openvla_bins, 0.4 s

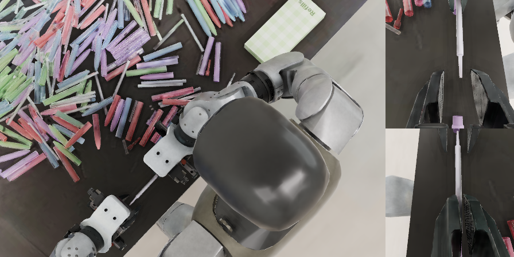R -61 82 1018, -48 63 61, -73 -67 11, 5. L -113 139 1023, 52 -44 73, 74 67 -12, 25. Camera 1057, 0 -16 -99

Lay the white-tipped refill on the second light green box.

132 124 127 128 128 128 0 128 128 127 128 128 128 81
